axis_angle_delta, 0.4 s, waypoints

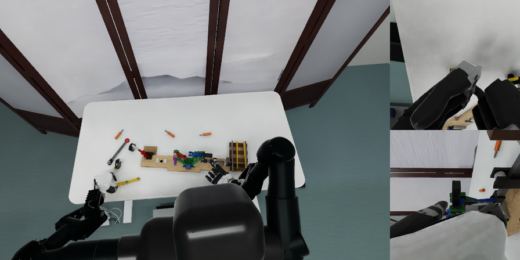R 362 -83 128, 92 39 -2, -1 -2 -100, 22, tips -18 141 185, -14 179 189, -25 143 149, -46 148 144, -68 151 138. L 313 377 27, 12 -46 -88, 97 23 1, 27, tips 44 118 189, 45 185 194, 49 130 149, 69 135 140, 89 138 130. Camera -7 12 1143, 47 -3 -88, -7 -100 0

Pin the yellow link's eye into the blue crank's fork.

right position: 0.0 0.0 0.0; gripper: 2.8; thumb: 0.0 0.1 0.0; index: 0.0 -0.1 0.0; middle: 0.0 0.0 0.0
left position: 0.2 -0.2 -1.8; rotation: -0.78 -0.51 -0.36 0.3; gripper: 3.4; thumb: 0.0 0.1 0.0; index: 0.0 -0.1 0.0
